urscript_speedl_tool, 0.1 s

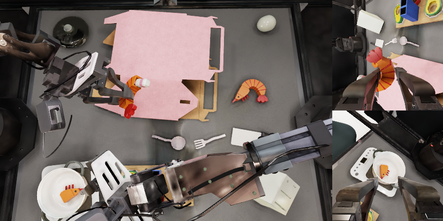R -148 483 -51, -75 64 -17, -49 -36 79, 30. L -90 471 146, 70 68 -21, -70 71 -3, 25. Camera 698, -1 97 24, 100 1 0

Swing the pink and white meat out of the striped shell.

speedl(in_tool([-0.012, 0.007, -0.065, -0.01, 0.05, -0.12]), a=5) # right
rq_move(103) # right
speedl(in_tool([0.000, 0.000, 0.000, 0.00, 0.00, 0.00]), a=5) # left
rq_move(255) # left
